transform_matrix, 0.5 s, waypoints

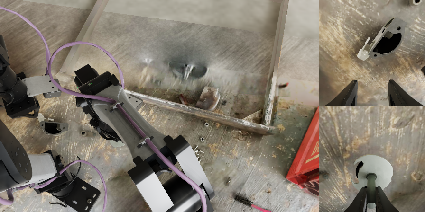R 183 173 71, -2 -1 -100, 1 -100 1, 8. L 116 391 127, -2 -1 -100, -54 -84 2, 32. Camera 23 -50 796, 36 21 -91, 49 -87 0
right matrix: 1.000 0.014 -0.015 0.183 0.014 -1.000 -0.009 0.173 -0.015 0.009 -1.000 0.071; gripper: 0.008
left matrix: 0.842 -0.539 -0.016 0.116 -0.539 -0.842 -0.009 0.391 -0.008 0.016 -1.000 0.127; gripper: 0.032

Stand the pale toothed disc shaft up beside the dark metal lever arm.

right matrix: 1.000 -0.005 -0.004 0.181 -0.005 -1.000 -0.008 0.185 -0.004 0.008 -1.000 0.055; gripper: 0.000
left matrix: 0.842 -0.539 -0.016 0.116 -0.539 -0.842 -0.008 0.391 -0.009 0.016 -1.000 0.127
